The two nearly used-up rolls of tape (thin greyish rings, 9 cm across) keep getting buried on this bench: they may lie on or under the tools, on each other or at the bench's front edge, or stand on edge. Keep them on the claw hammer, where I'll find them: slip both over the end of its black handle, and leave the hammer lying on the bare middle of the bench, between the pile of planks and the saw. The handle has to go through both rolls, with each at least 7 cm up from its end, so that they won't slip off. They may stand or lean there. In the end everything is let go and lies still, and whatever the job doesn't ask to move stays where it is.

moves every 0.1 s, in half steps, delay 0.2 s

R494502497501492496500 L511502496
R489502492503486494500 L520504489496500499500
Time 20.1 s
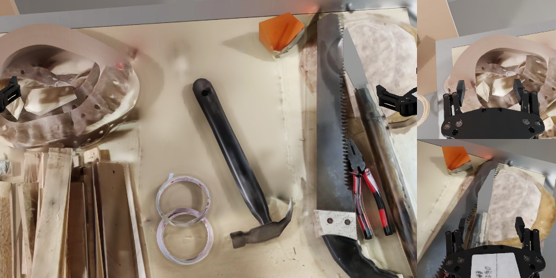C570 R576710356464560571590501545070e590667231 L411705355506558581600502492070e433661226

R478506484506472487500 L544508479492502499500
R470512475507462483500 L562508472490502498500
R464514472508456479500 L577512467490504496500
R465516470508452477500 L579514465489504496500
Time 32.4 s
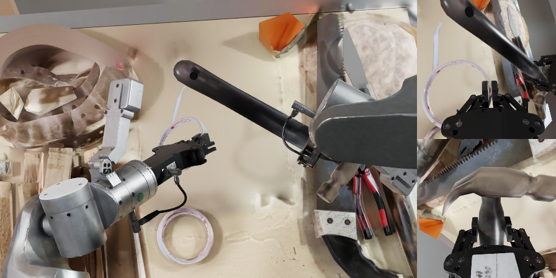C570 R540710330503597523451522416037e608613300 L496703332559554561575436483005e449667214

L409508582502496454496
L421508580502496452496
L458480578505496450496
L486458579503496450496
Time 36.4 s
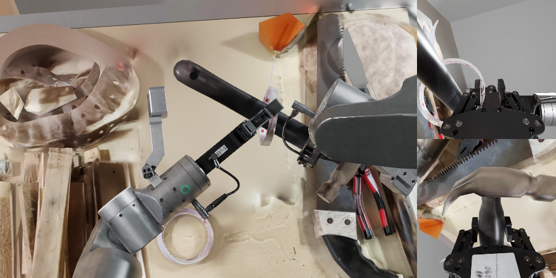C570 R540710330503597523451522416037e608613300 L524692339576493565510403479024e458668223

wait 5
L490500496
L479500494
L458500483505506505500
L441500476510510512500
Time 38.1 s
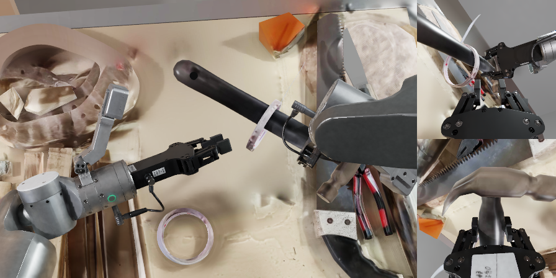C570 R540710330503597523451522416037e608613300 L505699326592510538531421446025e434661228

L469544478526530535505
L469542478526530535506
L469542478524528535506
L469542478526528535500
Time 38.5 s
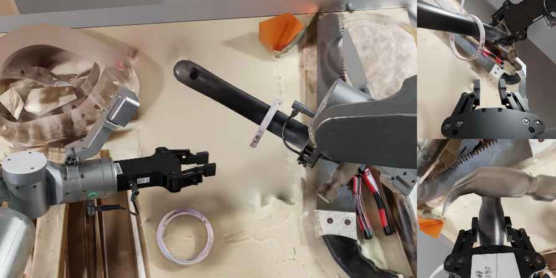C570 R540710330503597523451522416037e608613300 L499708320594528521534442426028e427656235

L472542477526530535500e470470521
L473540477526532535500e470468521
L470542476526532535500
L472540477524530535500
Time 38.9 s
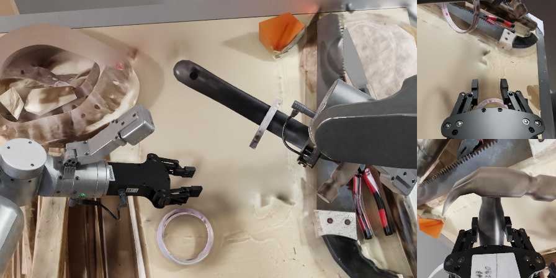C570 R540710330503597523451522416037e608613300 L493717316587548509528466410032e423651239

L475540479524530535500
L481538482527530533500
L492532488522524526500
L499526492517520521500
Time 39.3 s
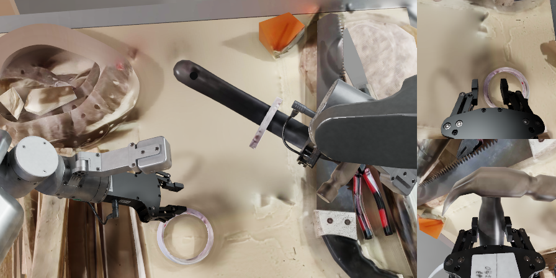C570 R540710330503597523451522416037e608613300 L487726311574568502513489401032e419647240

L503514496508512512500
L504504501504504503500
L504502503
hold
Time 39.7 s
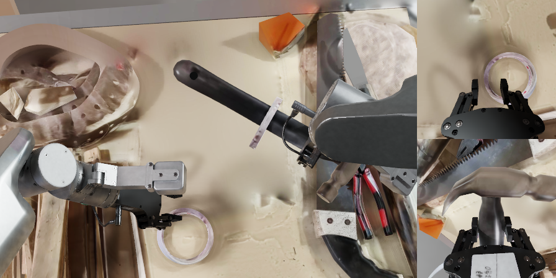C570 R540710330503597523451522416037e608613300 L486731310565576501502499400032e418646241

hold
hold
hold
hold
hold
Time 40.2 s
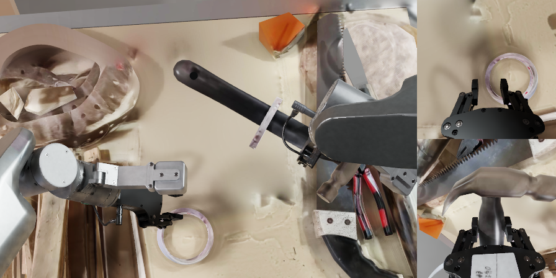C570 R540710330503597523451522416037e608613300 L487731310565576502502500400032e418646241

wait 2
L504512501
L508524503
L514542502
L518552503
L516546501
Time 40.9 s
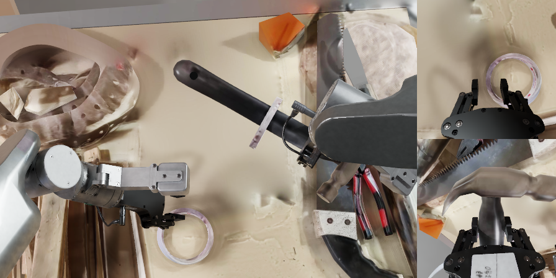C570 R540710330503597523451522416037e608613300 L488734311565576502502501400032e420647242

L514536500
L506520501
L504510499
L500504500500500502468
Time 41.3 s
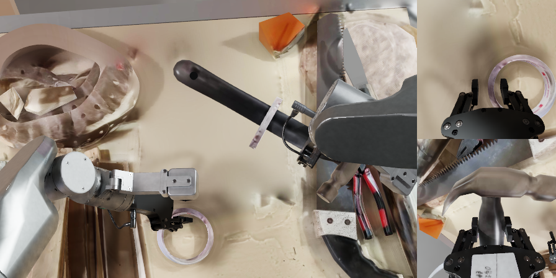C570 R540710330503597523451522416037e608613300 L490743311565576502502500400032e425650245

L502502500500500500468
L504502501500500500480
L504502501500500500491
L502502500500500500491
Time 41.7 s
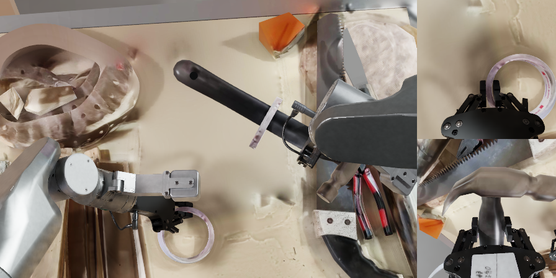C570 R540710330503597523451522416037e608613300 L491744311565576501502500400010e426651245

L500502500500500500491
hold
hold
L498486502496496499491
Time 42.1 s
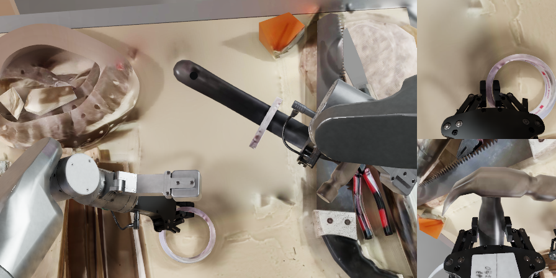C570 R540710330503597523451522416037e608613300 L491744311565576501502500400010e427651245

L498470502492492497491
L488448510485482491491
L479436519480472488491
L469440529474466487491
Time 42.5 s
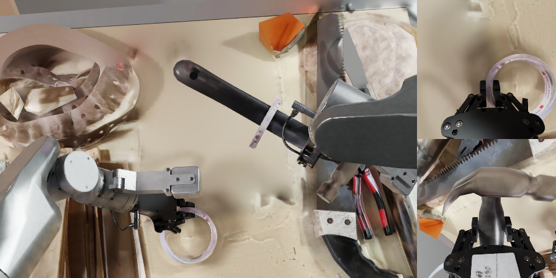C570 R540710330503597523451522416037e608613300 L491741310566575500506495400010e425650245

L464450530470464485491
L461456538470460485491
L457456539470458485491
L460456542468460484491
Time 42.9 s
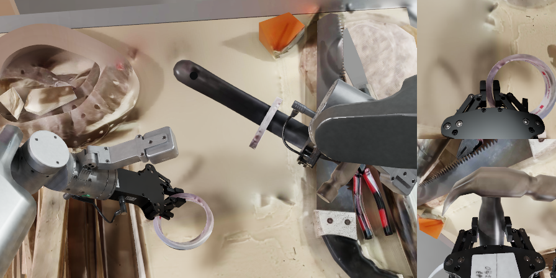C570 R540710330503597523451522416037e608613300 L487730314573568502527473407010e422649244

L462458542468460484491
L467458549470460485491
L471458548471462483491e495488515
L473460552469462482491e499488520
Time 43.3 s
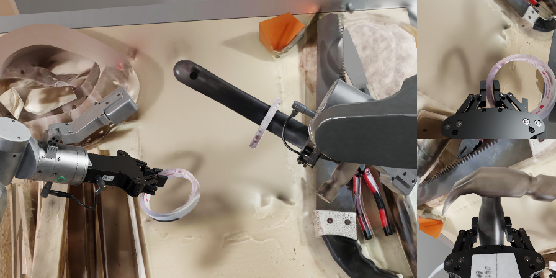C570 R540710330503597523451522416037e608613300 L480723321579561508547449428010e422648244

L471466552468462484491
L478468557470460485491
L482466560471460483491
L489470563469460482491
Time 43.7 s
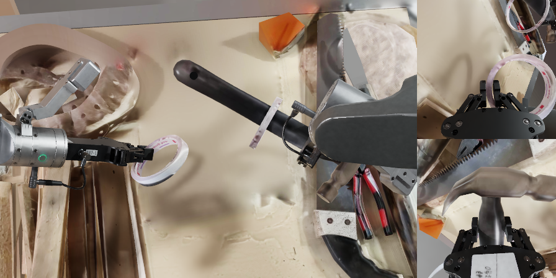C570 R540710330503597523451522416037e608613300 L475717329582555516556429457010e423647248

L491474565469460482491
L497476566471462483491
L499480567471460483491
L507484566471460481491
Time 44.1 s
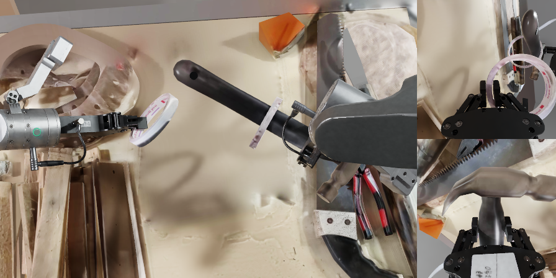C570 R540710330503597523451522416037e608613300 L473713341582551527555417491010e428648252

L511486565471460479491e543502532
L514492559469460478491e536500527
L515494553469462482491
L518496536474470485491
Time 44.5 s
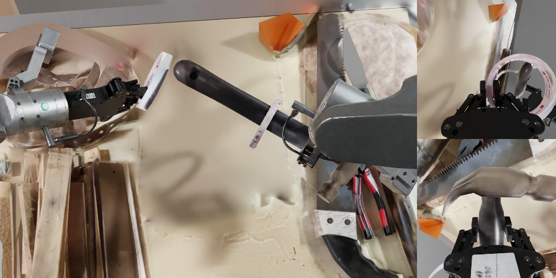C570 R540710330503597523451522416037e608613300 L474712353578549538543413525010e436650257

L525490522483474483491
L514492511492482488491
L508492503497490493491
L499492504e485500491
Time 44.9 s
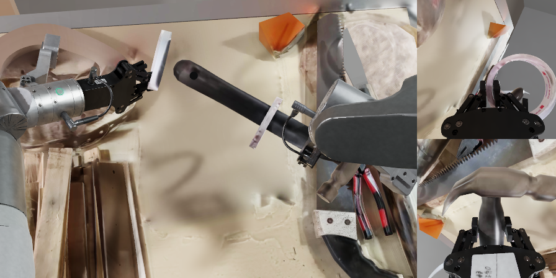C570 R540710330503597523451522416037e608613300 L477713358574550544528416547010e443652258

L499490506e480496497
L492502499
L495496503
L495494503
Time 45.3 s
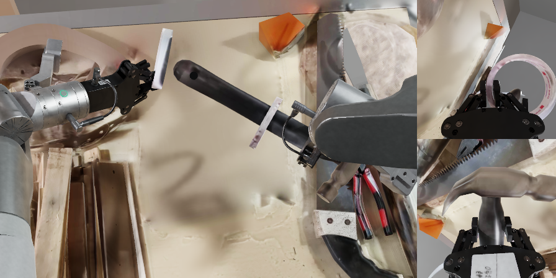C570 R540710330503597523451522416037e608613300 L478713358574549546525417549010e443654256

L495494503
L495494503
L495494503
L495496503
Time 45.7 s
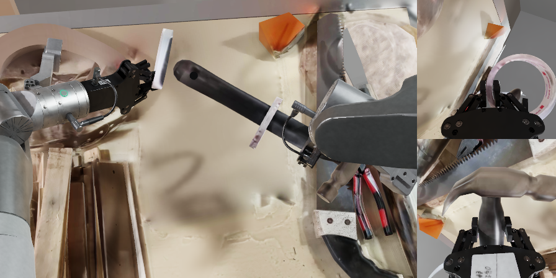C570 R540710330503597523451522416037e608613300 L478713358574549546525417549010e443653256

L495496503
L495496503
L496496501
L496496501
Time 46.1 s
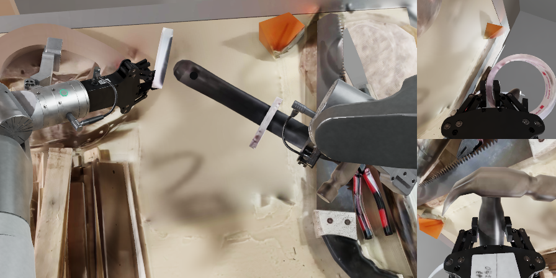C570 R540710330503597523451522416037e608613300 L478712359574549546525416549010e443653256

L495496503
L495496503
L493496503
L493496503
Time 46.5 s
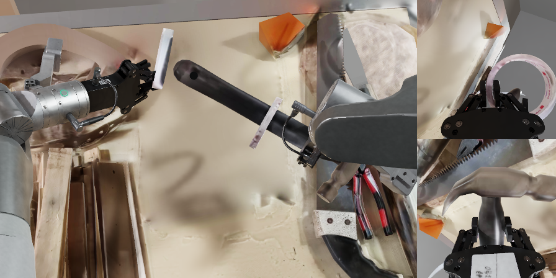C570 R540710330503597523451522416037e608613300 L479712358574549546525416549010e443654256

L493496503
L502498498
L511498494
L534500481
L551500474
L571506464e505530448
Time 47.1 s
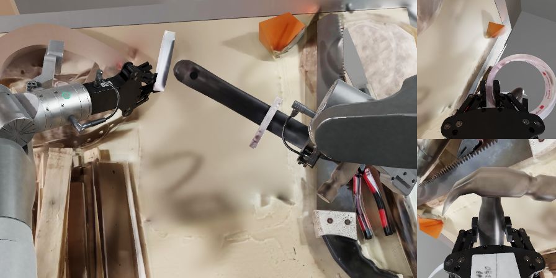C570 R540710330503597523451522416037e608613300 L480713357573550546526417549010e444655253

L579508457e502528443
L583522443
L584522448
L581522455
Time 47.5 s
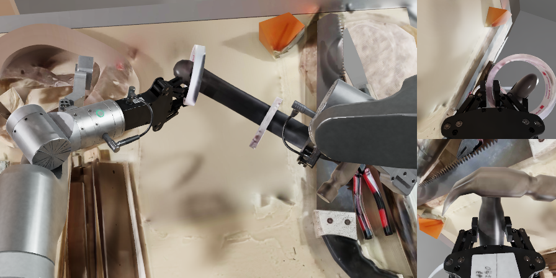C570 R540710330503597523451522416037e608613300 L493714350573549547525416549010e446661244

L572520460
L554516469e506508477
L545512475e500504486
L525508486
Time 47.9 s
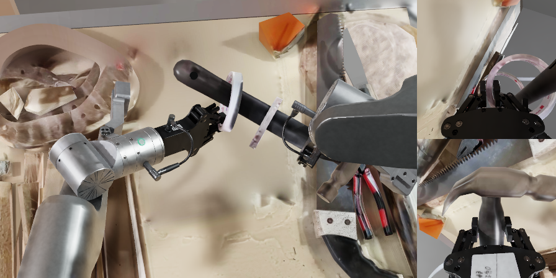C570 R540710330503597523451522416037e608613300 L507719342573549547525416549010e451665236

L512504492
L504498499500500500516
L502498498500502500516
L502496500502502500514
